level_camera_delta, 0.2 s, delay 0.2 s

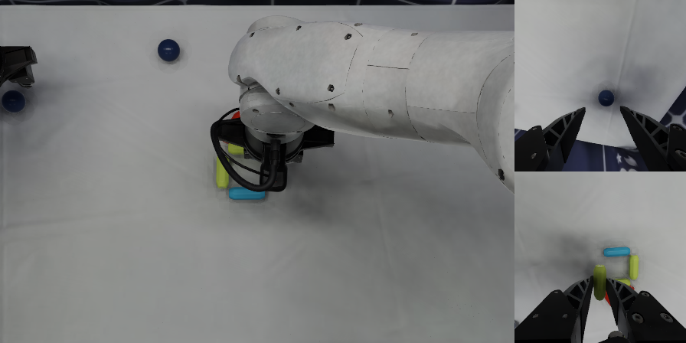R 18 782 278, 0 100 0, -100 0 7, 17. L -367 777 380, -4 98 17, -96 1 -26, 56. Camera 847, -1 95 31, 100 1 0

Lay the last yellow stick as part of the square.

R498528498500493500486 L492528500499500500501
